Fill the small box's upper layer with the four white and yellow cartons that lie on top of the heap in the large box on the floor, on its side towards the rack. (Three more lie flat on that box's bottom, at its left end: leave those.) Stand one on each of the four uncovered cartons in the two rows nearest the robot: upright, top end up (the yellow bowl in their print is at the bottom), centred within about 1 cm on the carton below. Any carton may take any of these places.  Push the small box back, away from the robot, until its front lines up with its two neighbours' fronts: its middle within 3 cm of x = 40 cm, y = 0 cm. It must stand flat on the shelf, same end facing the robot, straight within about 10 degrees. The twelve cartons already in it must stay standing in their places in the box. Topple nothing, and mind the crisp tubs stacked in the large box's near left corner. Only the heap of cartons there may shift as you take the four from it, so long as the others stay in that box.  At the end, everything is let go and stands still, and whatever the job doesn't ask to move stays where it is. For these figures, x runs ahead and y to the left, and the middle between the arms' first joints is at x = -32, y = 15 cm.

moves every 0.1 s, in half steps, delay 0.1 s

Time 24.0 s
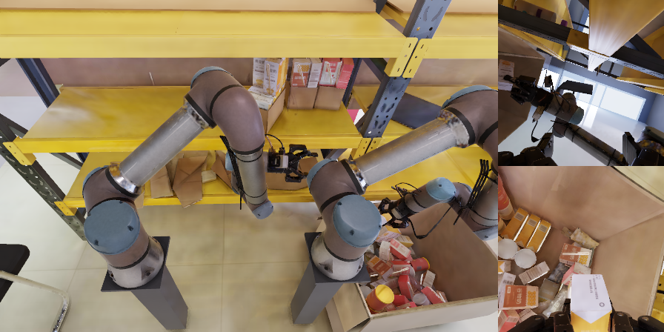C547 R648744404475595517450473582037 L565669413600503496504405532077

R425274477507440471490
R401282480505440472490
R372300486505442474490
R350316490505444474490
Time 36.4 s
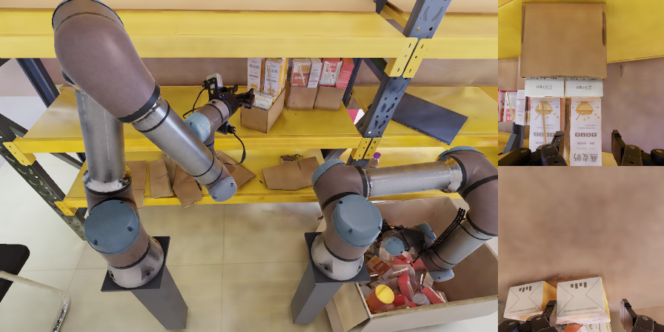C547 R690804424544566560578439510071 L498620459543511590410500543055

L491500484
L495500491
L496500495
hold
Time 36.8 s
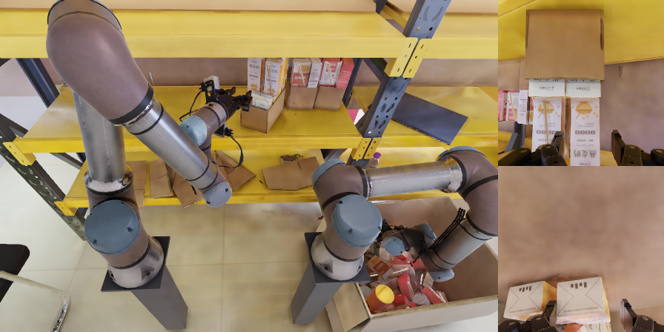C547 R690804424544566560578439510071 L496620456543511590410500543055

hold
hold
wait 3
R501500504499502498500 L513502501500500500460
R502502506496504495500 L523504502498498501460
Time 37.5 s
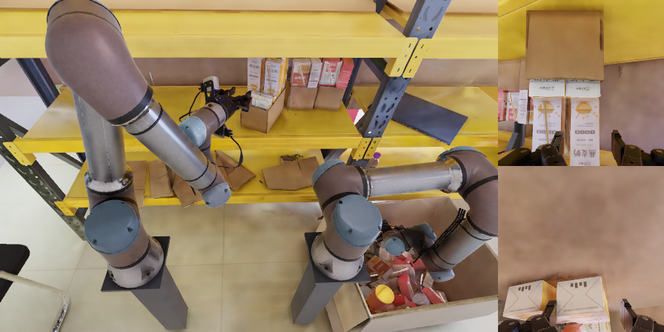C547 R691804424545566560578438510071 L496620455543511590410500543055

R503504510493506491500 L555510503496494501460
R502504514493508490500 L587516505492492502490
R504504515490510486500 L626522506490488503460
R505504517489512484500 L657528506487484506471
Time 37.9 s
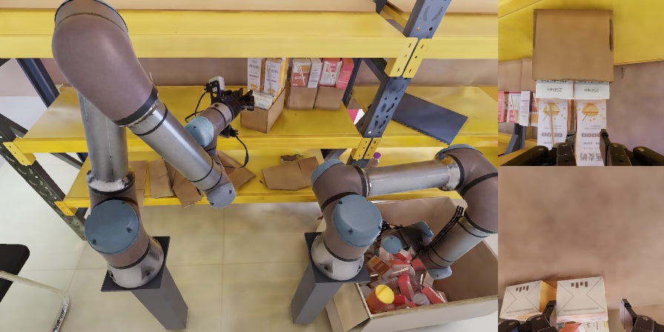C547 R691805425548566558577436509071 L501621456541512590409500541023

R505504519487514485500 L667530510487482506485
R505504519487514483500 L665530512487482506486
R504504513490512486460 L637522530491486505494
R503502510492508488460 L611516548493490504500
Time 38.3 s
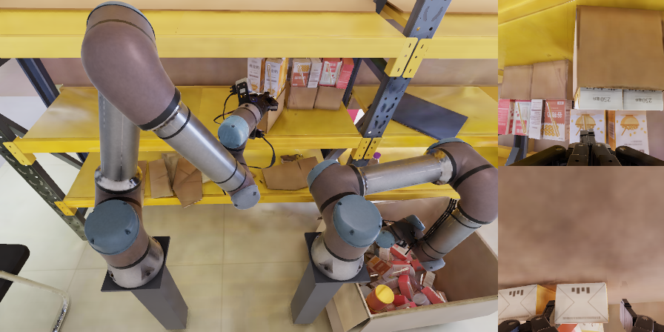C547 R692805427555565552573432509071 L520625457535518592406500535001

R501500504496506493460 L582510562497494503500
R500500500 L561506570
R497498497498502499469 L536504563
R496496495499500498478 L516504551
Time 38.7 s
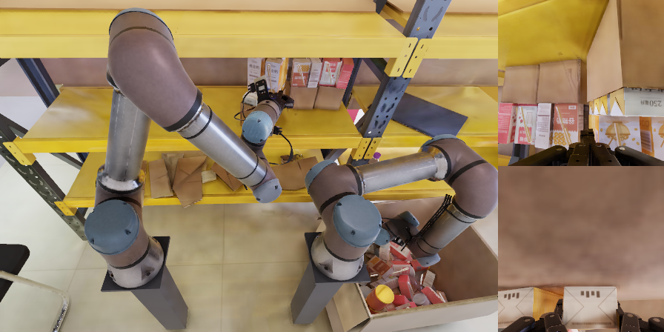C547 R692806427559564549570429508051 L531626464531520593405500532001

R488480493500500500479 L502504537
R479464493500500500479 L492502525
R467438484 L490502517
R457416479 L489502513
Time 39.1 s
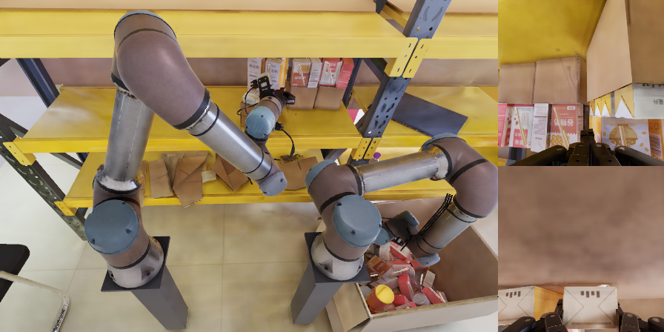C547 R691804427559564548570429508051 L532626468531520593405500532001

R454390453 L488502510
R453372428 L490502509
R446348411497490503490 L491502507
R438330405493482506490 L495502504
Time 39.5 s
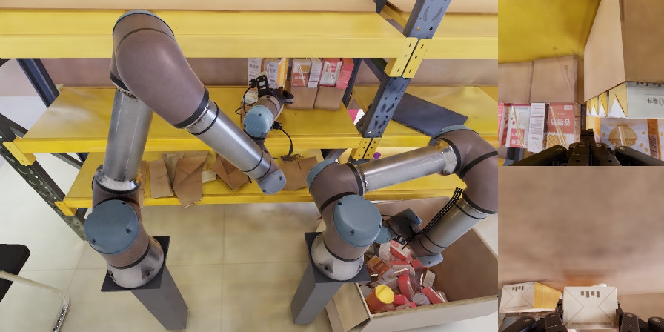C547 R686792422559565548570429508051 L531626470531520593405500532001

R423314418489468511490 L497502503
R409304434484456517490
R399296449483448519490 L503500497
R393292457481442522490 L508500492
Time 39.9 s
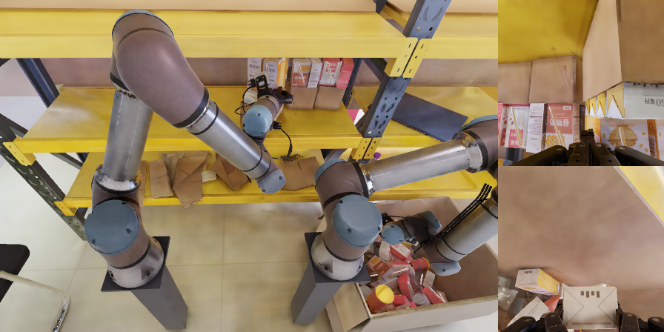C547 R679770411551569551571433520051 L531626470531520593405500532001

R388290463479440522490 L515500479
R387290465479438522490 L519500470
R381292469479438522490 L507500450
R376294472479438522490 L491500432
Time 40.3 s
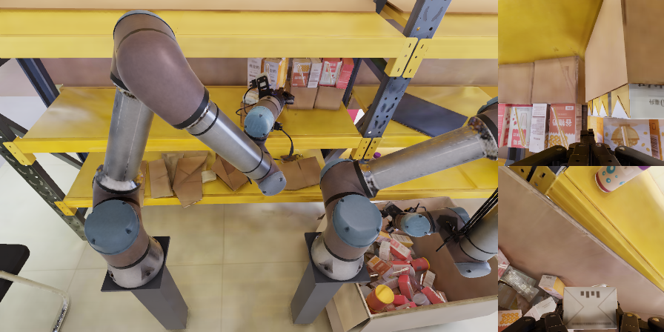C547 R666746406531578555569442543051 L532626468531520593405500532001

R366300479479440522490 L468500401
R358304481479442522490 L451500375
R347312488481444522490 L450504364491504490540
R336320494481446520490 L454506363482508480540
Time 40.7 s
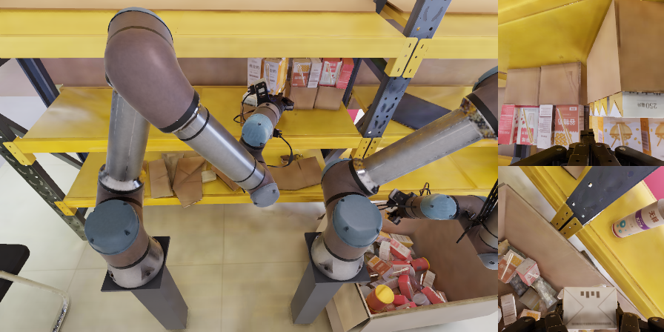C547 R651722403510585552561453564051 L529626457531521593405500532001

R326328503483448519490 L476514378466518462540
R319336507483450519490 L497520393452524445540
R314344512483452519490 L516528402439532430540
R309350516482454517490 L528530405430536420540
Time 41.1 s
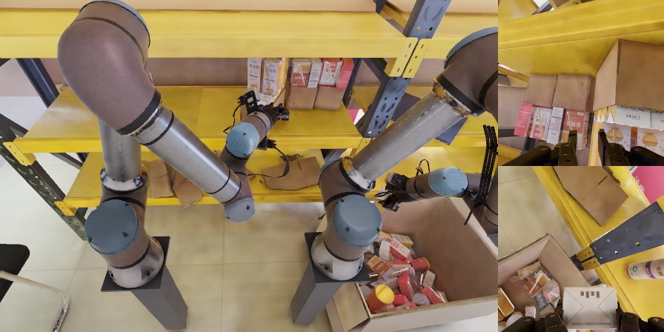C547 R632700403493588546548463579051 L526628443540526588408517537032

R307354516484454517490 L534532405424540413537
R305356517484454517490 L536530407419540408536
R307358516484456517490 L538530406416540407528
R309360516484456517490 L539530408414540408515
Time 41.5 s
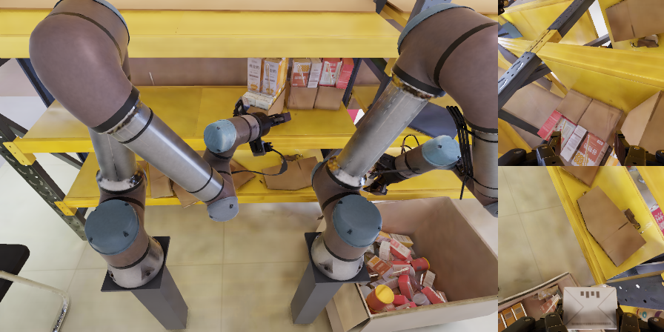C547 R609683405479590537534472589051 L530632432563532570428559538067

R327374513485462514490 L542536413411538413500
R347386511487466514490 L546540419408538416500
R382412508488474510490 L553550429402536423500
R410432504492480508490 L557556436395534429500
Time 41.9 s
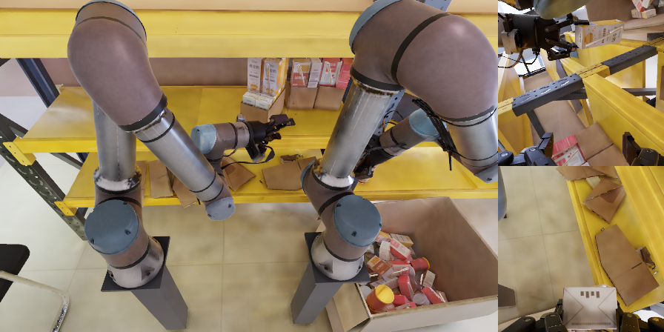C547 R589667407468591527521479596051 L535636421584525547462591518077

R440456502493486506490 L565566449390532439500
R463474500497492503490 L568574460384530447500
R479486500 L573582471380530457500
R489492499 L577588479378530465500
